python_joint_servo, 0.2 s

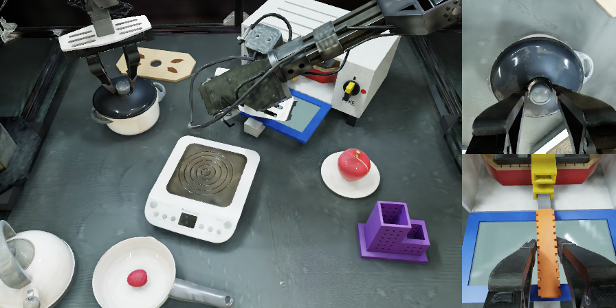R joints 1 41 -11 -42 96 136, 131 -61 54, 68 -45 -57, -55 -84 0, 21. L joints 29 -7 37 0 58 -87, 129 219 88, 0 -1 -100, 41 -91 1, 26. Camera -425 2 559, 63 2 -77, 1 -100 -2
right.servo_j([0.021, 0.722, -0.189, -0.734, 1.676, 2.365])
right.gripper.move(0.021)
left.servo_j([0.499, -0.122, 0.644, 0.007, 1.014, -1.512])
left.gripper.move(0.026)

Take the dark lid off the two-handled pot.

right.servo_j([0.013, 0.717, -0.180, -0.734, 1.670, 2.360])
right.gripper.move(0.000)
left.servo_j([0.501, -0.121, 0.644, 0.004, 1.014, -1.512])
left.gripper.move(0.012)
